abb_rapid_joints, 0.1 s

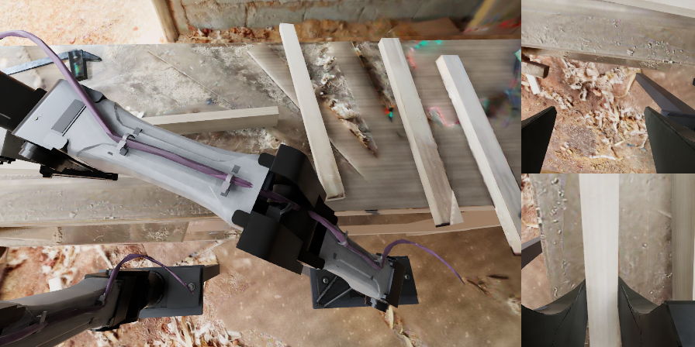R joints 65 139 136 -55 -6 -22, 234 290 129, 13 53 -84, 99 -5 13, 24. L joints 81 85 87 -81 34 72, 109 490 225, 57 6 -82, 11 -99 0, 87. Camera 59 5 566, 33 -3 -94, -4 -100 2
T_ROB_R: MoveAbsJ [65.4,138.8,136.4,-54.9,-6.1,-22.2], vmax, fine, tool0;
T_ROB_R: g_MoveTo 24.0;
T_ROB_L: MoveAbsJ [81.1,85.1,86.6,-80.9,34.1,71.8], vmax, fine, tool0;
T_ROB_L: g_MoveTo 87.0;

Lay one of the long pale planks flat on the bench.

T_ROB_R: MoveAbsJ [66.1,132.4,136.0,-54.8,-0.9,-22.9], vmax, fine, tool0;
T_ROB_R: g_MoveTo 0.0;
